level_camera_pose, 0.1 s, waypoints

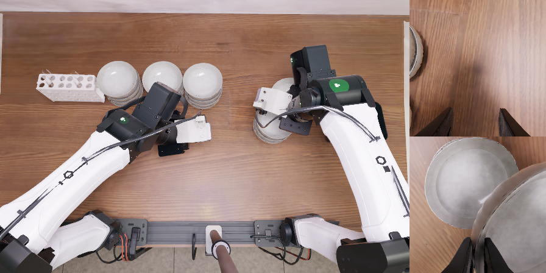R 220 604 232, 8 97 23, 27 -25 93, 10. L -46 648 190, 41 89 20, 13 16 -98, 37. Camera 785, 1 96 28, 100 -1 0
R555651308508597523527475593010 L489662297541589520513516402037

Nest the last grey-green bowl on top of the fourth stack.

R553649305509596527529471591000 L488661297541589521514517402038
